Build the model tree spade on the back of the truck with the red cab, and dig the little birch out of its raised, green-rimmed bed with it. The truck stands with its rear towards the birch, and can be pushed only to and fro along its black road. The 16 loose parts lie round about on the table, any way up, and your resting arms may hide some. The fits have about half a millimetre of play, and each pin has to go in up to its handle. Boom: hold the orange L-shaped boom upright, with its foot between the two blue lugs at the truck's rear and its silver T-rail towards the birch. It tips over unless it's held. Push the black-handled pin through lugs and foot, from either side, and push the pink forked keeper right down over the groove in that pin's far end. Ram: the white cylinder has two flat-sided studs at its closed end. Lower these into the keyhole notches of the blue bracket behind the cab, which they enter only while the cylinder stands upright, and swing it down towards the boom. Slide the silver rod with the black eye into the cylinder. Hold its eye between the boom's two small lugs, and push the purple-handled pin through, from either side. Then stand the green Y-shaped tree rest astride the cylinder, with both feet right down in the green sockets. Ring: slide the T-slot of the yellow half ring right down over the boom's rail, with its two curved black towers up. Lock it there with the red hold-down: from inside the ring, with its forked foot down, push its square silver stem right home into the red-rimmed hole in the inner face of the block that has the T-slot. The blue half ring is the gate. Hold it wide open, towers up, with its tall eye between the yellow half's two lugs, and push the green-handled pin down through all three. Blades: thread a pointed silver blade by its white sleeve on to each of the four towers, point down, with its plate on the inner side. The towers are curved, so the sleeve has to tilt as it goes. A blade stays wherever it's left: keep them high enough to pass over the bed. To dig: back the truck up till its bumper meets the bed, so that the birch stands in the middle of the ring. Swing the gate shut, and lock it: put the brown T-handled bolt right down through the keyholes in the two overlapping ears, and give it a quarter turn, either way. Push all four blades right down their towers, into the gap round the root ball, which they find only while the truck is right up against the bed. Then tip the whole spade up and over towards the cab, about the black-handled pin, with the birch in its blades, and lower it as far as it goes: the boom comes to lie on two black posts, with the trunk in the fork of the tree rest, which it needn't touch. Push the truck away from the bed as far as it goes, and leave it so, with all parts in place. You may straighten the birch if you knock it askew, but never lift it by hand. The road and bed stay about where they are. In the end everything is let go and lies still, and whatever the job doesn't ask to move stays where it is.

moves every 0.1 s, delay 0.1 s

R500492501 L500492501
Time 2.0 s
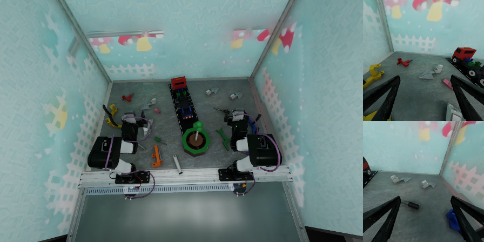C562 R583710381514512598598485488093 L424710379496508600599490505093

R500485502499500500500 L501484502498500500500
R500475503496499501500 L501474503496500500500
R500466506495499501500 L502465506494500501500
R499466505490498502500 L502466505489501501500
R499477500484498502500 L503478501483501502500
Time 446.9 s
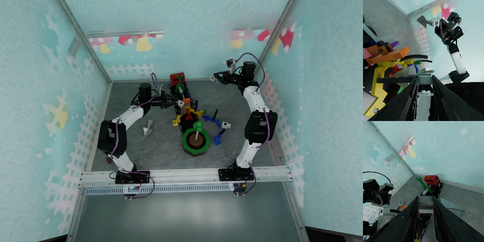C562 R547672420420526554559549564025 L492685382597518516521405477025

L497518504494497504490
L497518504494497504490
L497518504494497504490
L497518504494497504490
L497518504494497504490
L496520505493496504490
L496522506492495505490
L495525506492495506490
L494528507491494506490
L494530507490494506490
L493532507490493507490
L494529507491494508490
L494526506492494509490
L495523506493494510490
L495521505494494510490
L496519504495495510490
L496518504495495509490
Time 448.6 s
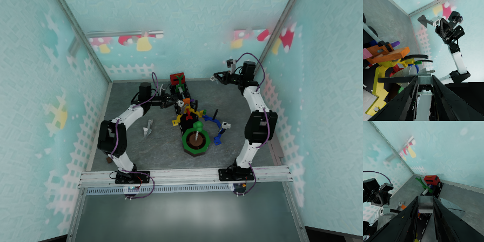C562 R547672420420526554559549564025 L492685382597520515523406477025

L496518504495495508490
L496519504494495507490
L495519504494494506490
L495518504494494506490
L495519504494494506490
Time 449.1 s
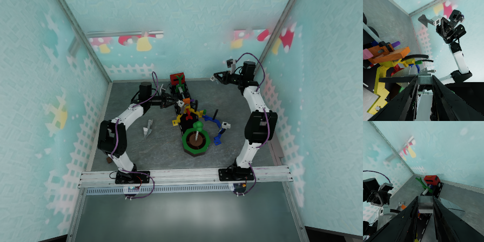C562 R547672420420526554559549564025 L492685382597521515525406476025

L495519504493494506490
L496519504493494506490
L496519504493494506490
L497511504496495505490
L499503504498495504490
L499501504498494505490
L499500504498494507490
L499501504497494507490
L498503505497493507490
L497505506497493504490
L496506506497494503490
L497505506497495501490
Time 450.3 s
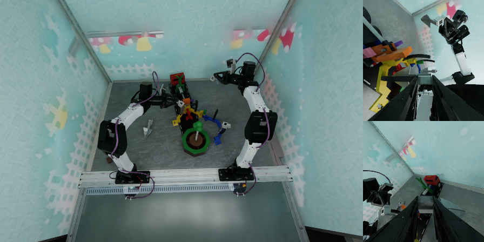C562 R547672420420526554559549564025 L492685382596525516528406478025

L497507506497495500490
L497507506497495500490
L497505506497495500490
L497502506498495500490
L498499506499496500490
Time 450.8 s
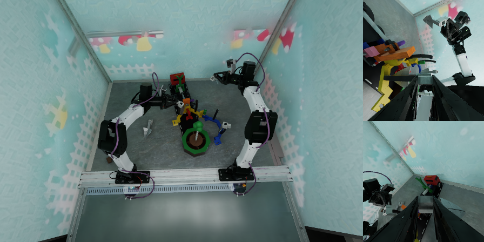C562 R547672420420526554559549564025 L491687382595525517528406480025

L498499505499496500490
L498498505499496500490
L498498505499496500490
L498498505499496500490
L498498505499496501490
L498498505500496501490
L498498505500497501490
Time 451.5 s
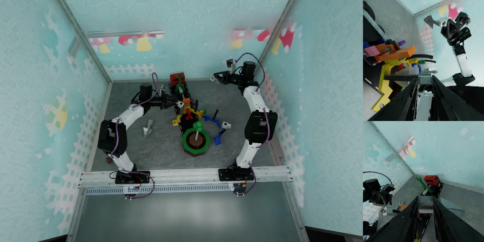C562 R547672420420526554559549564025 L491688382595525517528406481025

L498498505500497500490
L498498505500497500490
L498498505500497501490
L498498505500497501490
L498498505500497501490
L498498505500497501490
L498498505500497501490
L498498505500497500490
L499497504
L499497504
L499497504
L499497504
L499497503
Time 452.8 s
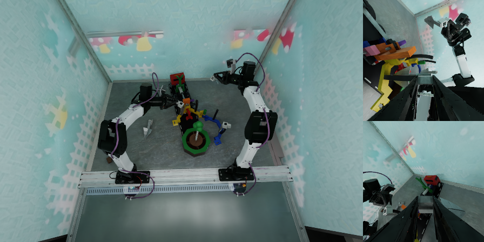C562 R547672420420526554559549564025 L491688383595525518528406483026

L499497503
R497496499495499501490 L500498501501500500490
R493492499491499503490 L501499499500501500490
R487484495484498506490 L501499499500501500526
R482480492479497509490 L501499499500501500526
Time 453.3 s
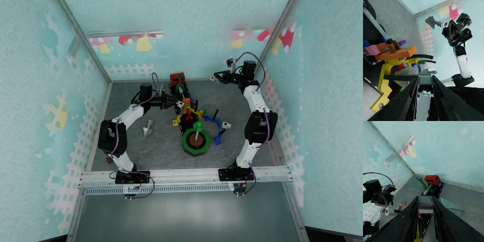C562 R546669420420526554559551563025 L491688383595525518528405483026

R480483486473497511490 L500499499501501500524
R479489482468496513490 L502497496
R479494476465496514490 L498495493501503499500
R479493473464496515490 L491493492501503499500
R478491468464496515490 L483491490500503499500
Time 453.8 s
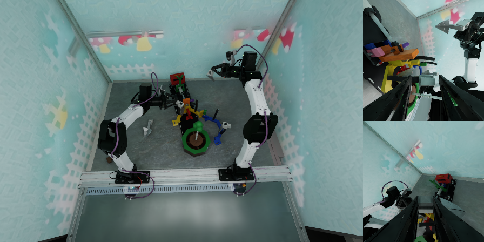C562 R540656414416527546551569552025 L490689384594526521530406484050

R478486465466497516490 L478488487500504498500
R483488471473497512490 L485486484501506498500
R483484467476497512490 L484479480503507498500
R481478462479496513490 L481474477504507499500
R482477462482496512490 L481472478505507499500
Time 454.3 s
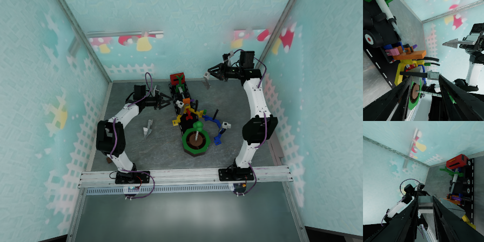C562 R533652405411528537539588527025 L481691385592530524533406489050

R477484457485494513490 L480474479507505503500
R474494458487493513490 L485480479509504507500
R475505464488494512490 L489486478509503508500
R476514472496494510490 L489494480509501512500
R479521480503494509490 L488500483510499514500
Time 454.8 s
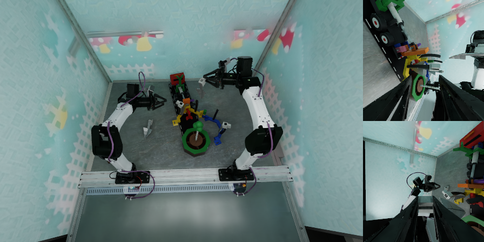C562 R525649389407522528527595513025 L472689382589536526541410485050

R483523485506495507490 L489504484509499514500
R485526490510495505490 L488509483508499516500
R486527493513495504490 L487514482507499517500
R489525493514496503490 L489514483506499516500
R491528495513496503490 L487517481506499519505
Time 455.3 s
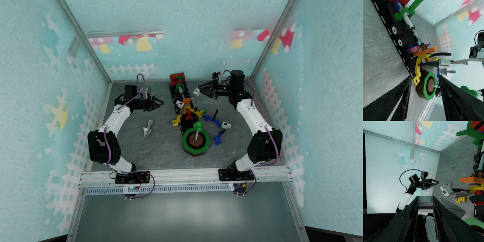C562 R519662383404516525521596518025 L467692380579550535558422479050

R493528497513497502490 L485518481507500521505
R497526499512498502490 L482521479507500524505
R498523501509498501490 L479522478507501526500
R500516503507498501490 L478523477507502527500
R500513504505498501490 L478523477506503527500
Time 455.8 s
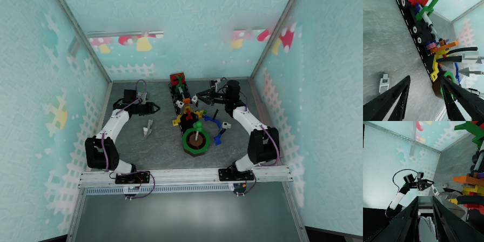C562 R517673381404512524518594528025 L458700376561567542578442479056

R500513504503498500490 L477523477505503528500
R500515504 L476523477505503528500
R500514504 L476522477504504528500
R500514503 L477520478504505526500
R500514503 L484513483503505519500
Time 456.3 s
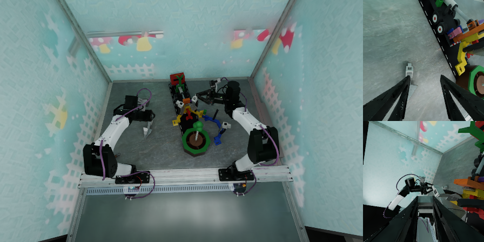C562 R517672381403510524517593533025 L449708371539580546592469477056

R500515503 L486512485502505517500
R500515503 L489510487501505515500
R500515503 L492509487501505513500
R500515503 L495509488501505510500
R500515503 L497508489501504508500
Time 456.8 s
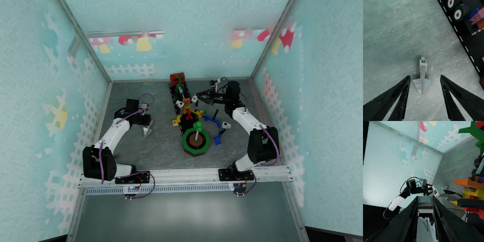C562 R517672381403509524517593533025 L441714367519586547597492476056

R500514503 L499507491501504507500
R500509502 L501504494502504506500
R500503500 L503503496503505504500
L504504498503504503500
L505504499503504501500
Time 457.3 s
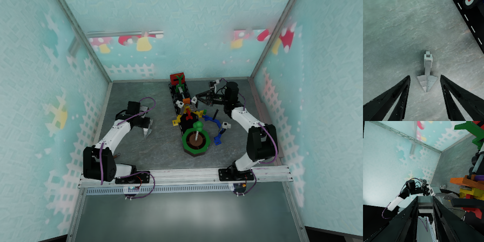C562 R517676382403511523518593531025 L439718365512588545597499475056

L507501499503504500500
L508499499502504500500
L508498499502504499500
L508498498501504499500
L508498498501504499500
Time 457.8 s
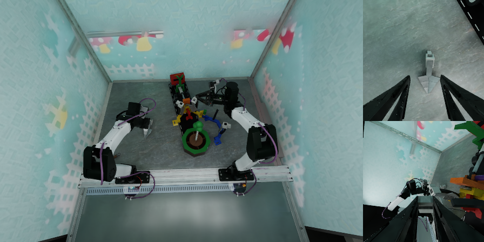C562 R517676382403511522518593531025 L438719365511588546597501475056

L508498498501504499500
L508498498501504499500
L508498498501504499500
L508498498501504499500
L507498498501504499500
L506498498501503499500
L503498499
L503498499
L503498499
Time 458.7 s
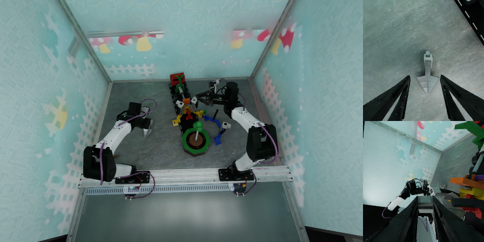C562 R517676382403511522518593531025 L439719365512588546596502472056

L503498499
L502498499
L502498499
L502499499
L502499499
L502499499
L502499499
L502499499
L502499499
L502499499
L502499499
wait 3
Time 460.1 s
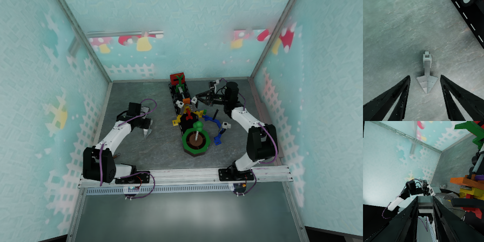C562 R517676382403511522518593532025 L440718365513587547596501471056

hold
R502502502
R503504505
R504506507
R505508509501501500490
R506510511
R505513512
R504513510
R504513510
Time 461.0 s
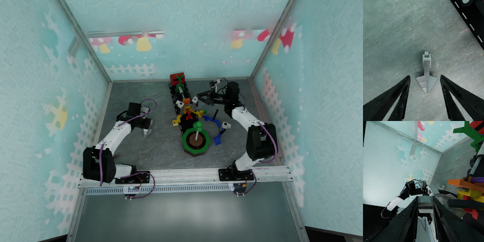C562 R518677383403510523517593533025 L440718365513587547596501471056

R504511510500500499490
R504510509
R504509509
R502506507
R501505506
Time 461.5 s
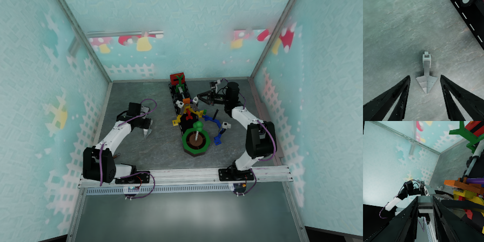C562 R519679385403511523518592534025 L440718365513587547596501471056

R501504506
R501504506
R501504506
R501504506
R501504506
R501504506
R501501505
R500497503
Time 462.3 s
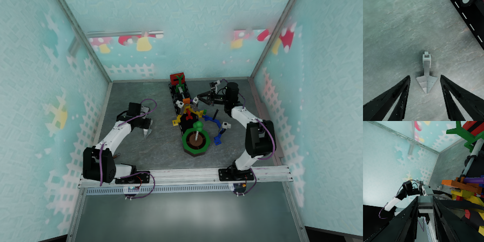C562 R520682386403511523518593532025 L440718365513587547596501471056

R500495502
R500495502
R500496501
R500498500
hold
